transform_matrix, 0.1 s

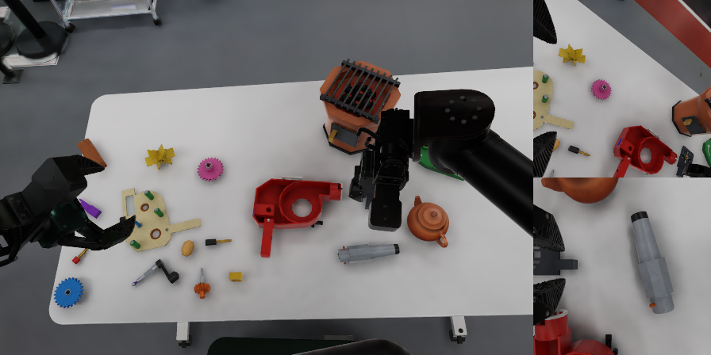R 477 -146 44, 0 0 -100, 12 99 0, 33. L 415 304 242, 56 -32 -76, -76 -56 -32, 95. Camera 155 -3 854, 42 9 -90, 3 -100 -9
right matrix: -0.992 0.123 0.002 0.477 0.123 0.992 0.000 -0.146 -0.002 0.000 -1.000 0.044; gripper: 0.033
left matrix: 0.323 -0.763 0.560 0.415 -0.762 -0.561 -0.324 0.304 0.561 -0.321 -0.763 0.242; gripper: 0.095

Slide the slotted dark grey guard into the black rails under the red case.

right matrix: -0.992 0.124 -0.005 0.474 0.124 0.992 -0.001 -0.146 0.004 -0.002 -1.000 0.031; gripper: 0.032
left matrix: 0.323 -0.763 0.560 0.415 -0.762 -0.560 -0.324 0.304 0.561 -0.323 -0.762 0.242
